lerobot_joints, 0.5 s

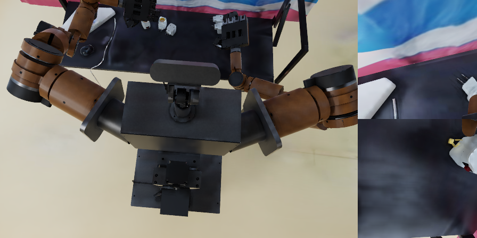R joints 116 -100 47 46 -99 -64 -86, 535 -223 63, 30 -19 -93, -81 46 -36, 110, tips -95 -58 161, -147 -175 146, -124 -197 143, -37 -90 43, -19 -109 35. L joints -121 -64 -93 46 -100 -80 -40, 598 247 80, 47 19 -86, 51 -85 10, 64, tips -96 71 152, -112 136 154, -88 155 152, -36 90 44, -19 110 34. Camera -296 -2 1281, 27 1 -96, 8 -100 1
{"right_j1.pos": 116.3, "right_j2.pos": -100.5, "right_j3.pos": 46.9, "right_j4.pos": 46.3, "right_j5.pos": -98.8, "right_j6.pos": -64.4, "right_j7.pos": -85.6, "right_grip.pos": 74, "right_thumb_x.pos": -94.6, "right_thumb_y.pos": -58.4, "right_thumb_z.pos": 160.7, "right_index_x.pos": -147.3, "right_index_y.pos": -174.6, "right_index_z.pos": 146.1, "right_middle_x.pos": -124.2, "right_middle_y.pos": -197.3, "right_middle_z.pos": 143.0, "right_ring_x.pos": -37.1, "right_ring_y.pos": -90.3, "right_ring_z.pos": 43.0, "right_little_x.pos": -18.9, "right_little_y.pos": -109.1, "right_little_z.pos": 35.3, "left_j1.pos": -120.7, "left_j2.pos": -64.4, "left_j3.pos": -93.4, "left_j4.pos": 46.0, "left_j5.pos": -99.9, "left_j6.pos": -80.2, "left_j7.pos": -39.7, "left_grip.pos": 42, "left_thumb_x.pos": -95.7, "left_thumb_y.pos": 71.0, "left_thumb_z.pos": 151.6, "left_index_x.pos": -111.8, "left_index_y.pos": 136.1, "left_index_z.pos": 153.7, "left_middle_x.pos": -88.0, "left_middle_y.pos": 155.5, "left_middle_z.pos": 152.2, "left_ring_x.pos": -36.4, "left_ring_y.pos": 90.4, "left_ring_z.pos": 43.7, "left_little_x.pos": -18.8, "left_little_y.pos": 109.5, "left_little_z.pos": 34.4}

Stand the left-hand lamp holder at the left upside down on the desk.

{"right_j1.pos": 118.6, "right_j2.pos": -99.6, "right_j3.pos": 42.3, "right_j4.pos": 39.1, "right_j5.pos": -96.5, "right_j6.pos": -67.1, "right_j7.pos": -78.8, "right_grip.pos": 73, "right_thumb_x.pos": -94.4, "right_thumb_y.pos": -57.9, "right_thumb_z.pos": 161.0, "right_index_x.pos": -147.1, "right_index_y.pos": -174.4, "right_index_z.pos": 146.3, "right_middle_x.pos": -123.7, "right_middle_y.pos": -196.8, "right_middle_z.pos": 143.4, "right_ring_x.pos": -37.1, "right_ring_y.pos": -90.2, "right_ring_z.pos": 43.0, "right_little_x.pos": -19.2, "right_little_y.pos": -109.3, "right_little_z.pos": 34.9, "left_j1.pos": -122.7, "left_j2.pos": -65.5, "left_j3.pos": -93.4, "left_j4.pos": 37.8, "left_j5.pos": -99.4, "left_j6.pos": -81.0, "left_j7.pos": -33.2, "left_grip.pos": 42, "left_thumb_x.pos": -95.3, "left_thumb_y.pos": 70.6, "left_thumb_z.pos": 151.9, "left_index_x.pos": -111.6, "left_index_y.pos": 135.9, "left_index_z.pos": 153.7, "left_middle_x.pos": -87.4, "left_middle_y.pos": 154.7, "left_middle_z.pos": 152.2, "left_ring_x.pos": -36.6, "left_ring_y.pos": 90.5, "left_ring_z.pos": 43.3, "left_little_x.pos": -18.9, "left_little_y.pos": 109.6, "left_little_z.pos": 34.1}
